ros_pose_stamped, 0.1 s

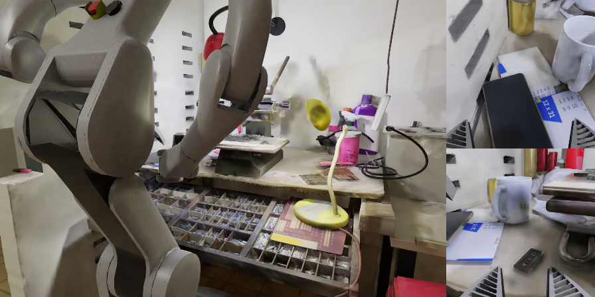R 270 120 32, 87 41 -27, 43 -90 0, 44. L 321 328 99, 68 13 -72, 19 -98 -1, 100. Camera -619 -460 320, 88 43 -21, 43 -90 -1
right_pose: {position: {x: 0.2700, y: 0.1199, z: 0.0324}, orientation: {x: -0.777, y: -0.173, z: -0.590, w: 0.133}}
right_gripper: {position: 0.0441}
left_pose: {position: {x: 0.3205, y: 0.3285, z: 0.0990}, orientation: {x: -0.924, y: -0.087, z: -0.371, w: 0.038}}
left_gripper: {position: 0.0998}

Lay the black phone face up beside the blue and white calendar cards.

right_pose: {position: {x: 0.2712, y: 0.1217, z: 0.0340}, orientation: {x: -0.775, y: -0.173, z: -0.592, w: 0.135}}
right_gripper: {position: 0.0464}
left_pose: {position: {x: 0.3206, y: 0.3286, z: 0.0990}, orientation: {x: -0.923, y: -0.087, z: -0.372, w: 0.038}}
left_gripper: {position: 0.1000}
